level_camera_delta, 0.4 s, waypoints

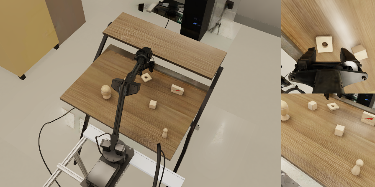R 21 1034 883, -4 99 10, -89 1 -45, 50. Camera 1102, 0 81 58, 100 0 0

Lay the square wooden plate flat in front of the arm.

R511530507496494498500
